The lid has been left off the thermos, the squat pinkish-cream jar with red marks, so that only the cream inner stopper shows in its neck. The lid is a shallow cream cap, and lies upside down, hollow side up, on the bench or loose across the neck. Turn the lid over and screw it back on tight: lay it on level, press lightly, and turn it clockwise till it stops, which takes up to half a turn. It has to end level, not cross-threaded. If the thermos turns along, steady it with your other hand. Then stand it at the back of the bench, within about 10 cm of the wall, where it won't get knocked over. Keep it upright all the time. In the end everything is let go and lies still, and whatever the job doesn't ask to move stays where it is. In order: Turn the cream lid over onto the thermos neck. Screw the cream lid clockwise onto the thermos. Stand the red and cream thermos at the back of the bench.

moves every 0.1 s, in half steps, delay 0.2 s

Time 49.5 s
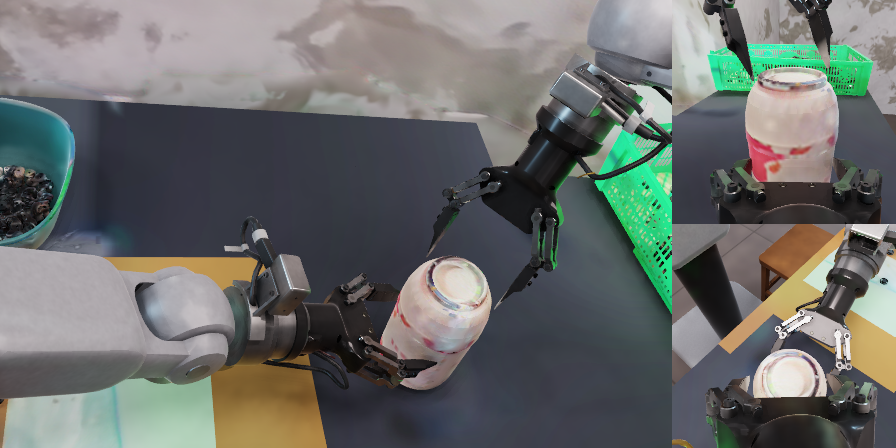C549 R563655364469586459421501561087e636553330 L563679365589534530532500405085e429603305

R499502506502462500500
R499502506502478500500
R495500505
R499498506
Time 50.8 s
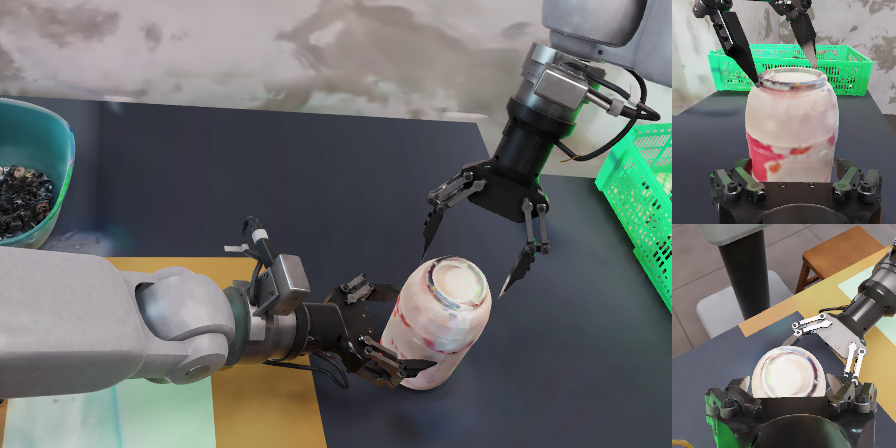C549 R563656365481586453407501538087e629556335 L563679365589534530532500405085e429603305

R498500500500500500460
R498502500500500500460
R498502500500500500460
R500500500500500500460
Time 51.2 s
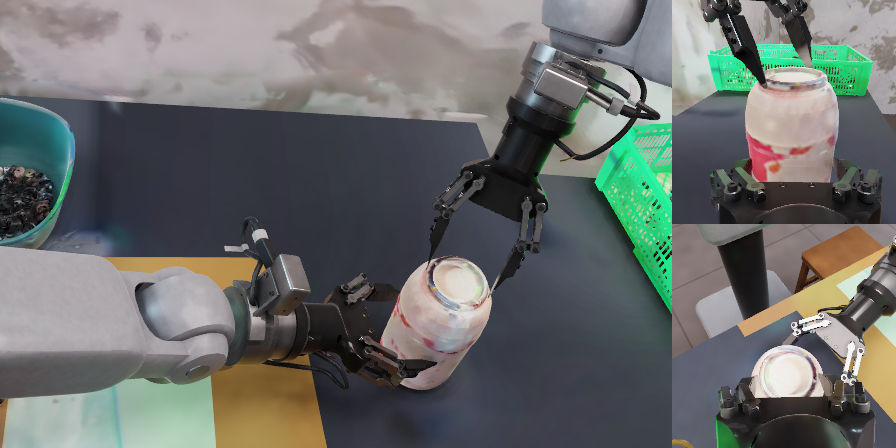C549 R563656365481586453407500538069e629556335 L563679365589534530532500405085e429603305

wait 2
R498500500500516500490
R498502500500532500490
R498502498500540500490
R498502498500538500490
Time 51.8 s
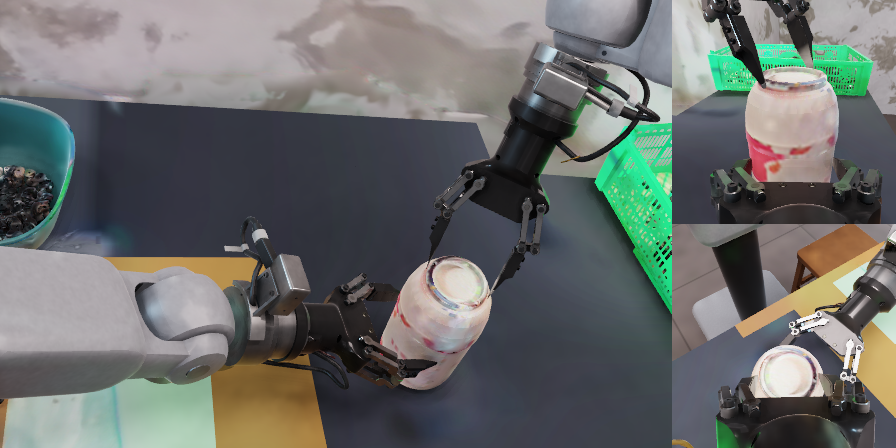C549 R563656366477587456412501547069e631555333 L563679365589534530532500405085e429603305

R498502498500538502490
R498502500500538502490
R498502500500538502490
R498502500500538500490e522478466
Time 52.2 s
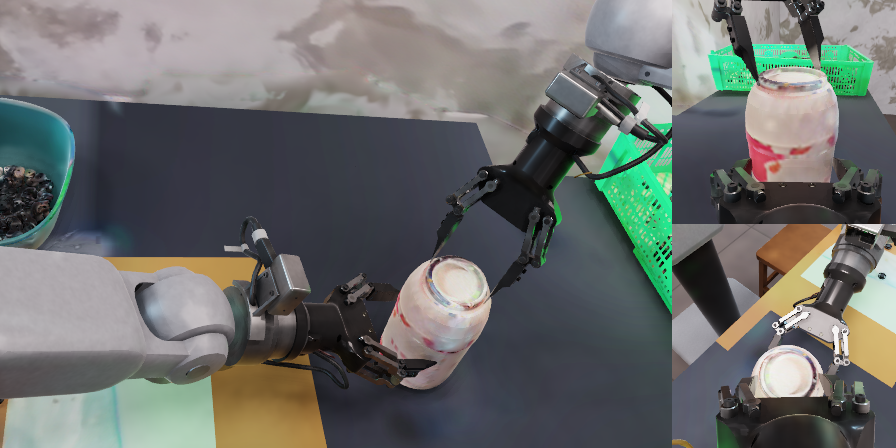C549 R563656366466587464428501570069e638552327 L563679365589534530532500405085e429603305

R498502500500540500490e522478464
R500500500500540500490
R500500500500538502490
R500500500500538502490
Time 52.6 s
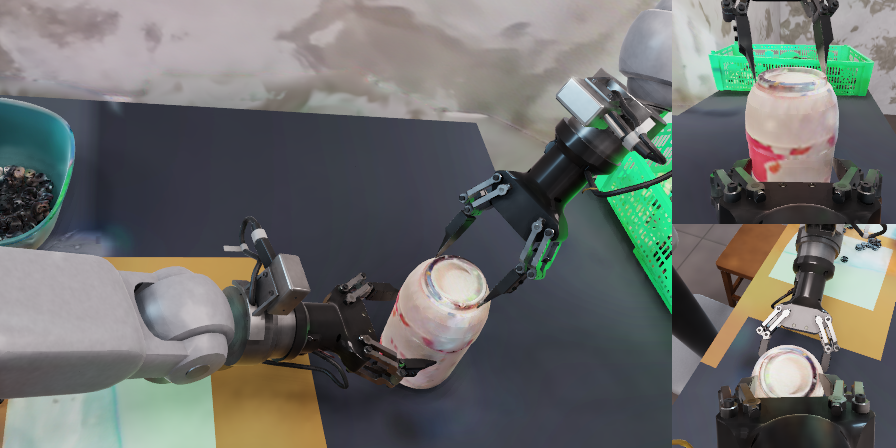C549 R563656366458587473447501585069e642549321 L563679365589534530532500405085e429603305

R500500500500538500490
R500500500502538500490
R500500500502538500490
R500500500500538502490
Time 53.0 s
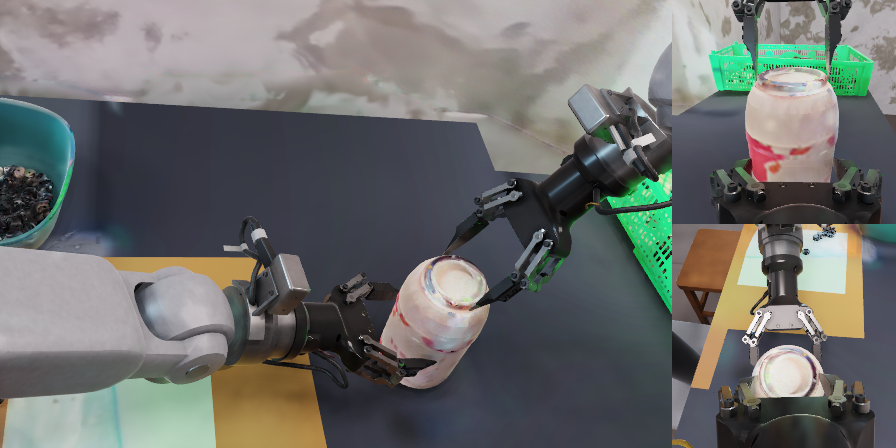C549 R563656366452587487475501597069e649547314 L563679365589534530532500405085e429603305

R500498500500538500490
R500498500502538500490
R500498500502538500490
R500500500502538502490
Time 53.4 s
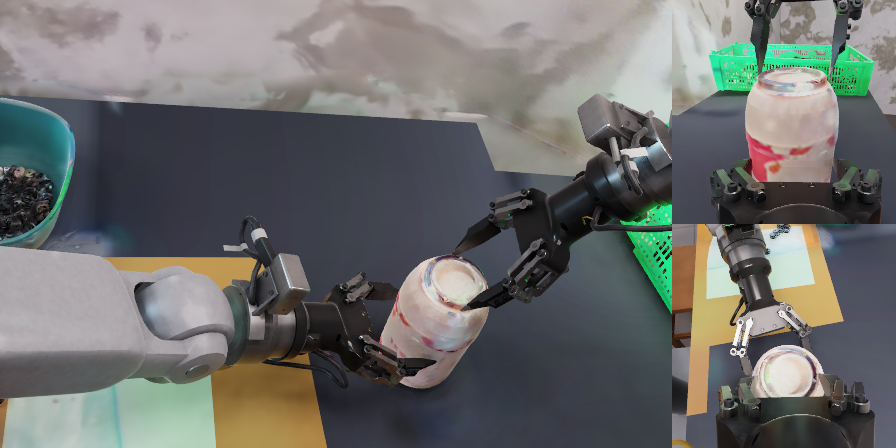C549 R563656366450587501503501600069e653546307 L563679365589534530532500405085e429603305

R500498500502536500490
R500502502500536500490e491478476
R500502502500538500490e478468477
R500500500502538500490
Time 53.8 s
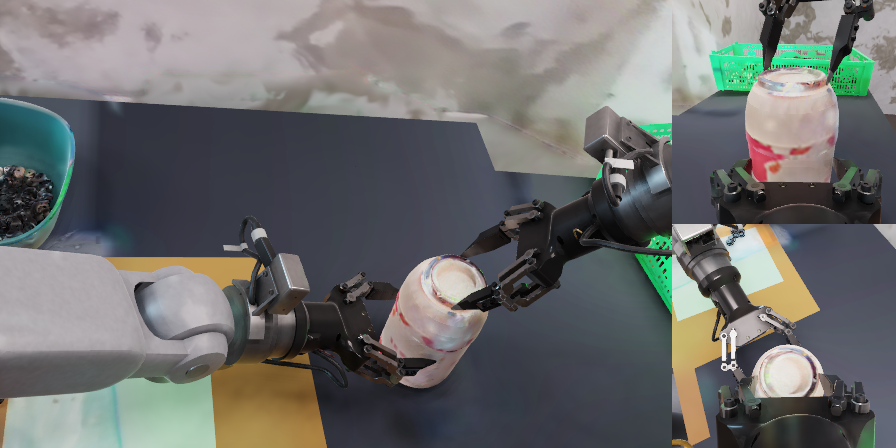C549 R563656366452587514530501595069e656544301 L563679365589534530533500405085e429603305

R502496498502536500490 L503498495
R502496498500536500490e468464479 L503498495
R502498500500536498490e451454481 L501498496
R500500502502536498490
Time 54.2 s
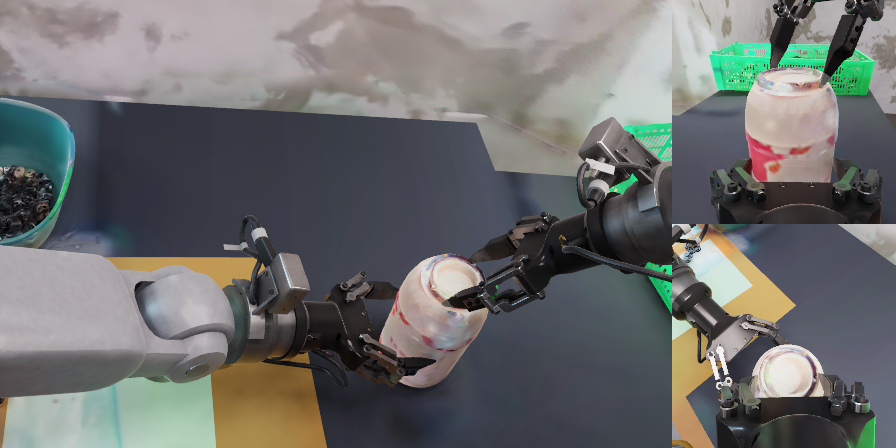C549 R563656366457587525553502585069e653540298 L563679365589535530532500405085e429603305

R499500504502536500490
R499500504502536500490
R502500502502536498490e451470498
R500500500500500500490
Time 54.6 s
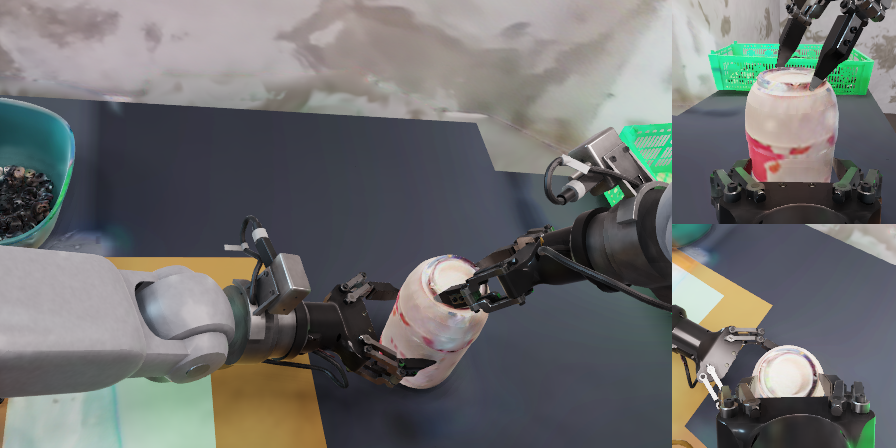C549 R563657366466587537576501565069e644533296 L563679365589535530532500405085e429603305

R500500500500500500490
R502500502500512502490
hold
hold
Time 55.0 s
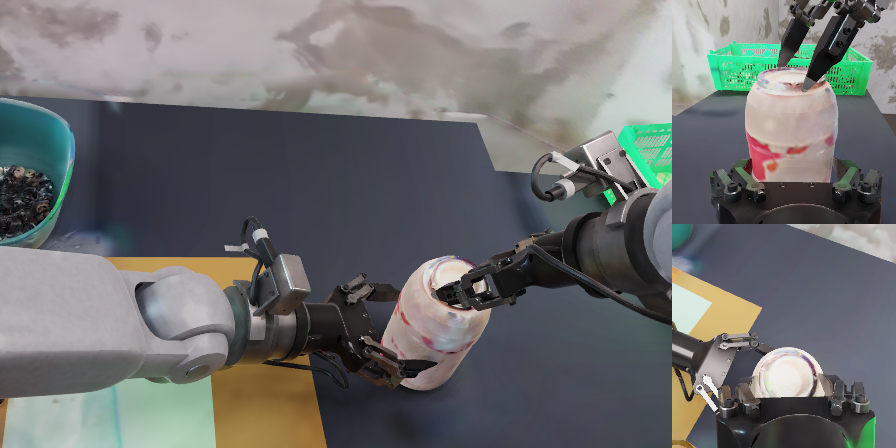C549 R563657366469587540580501560069e641531296 L563679365589535530532500405085e429603305

hold
hold
L500500502500500500514
hold
hold
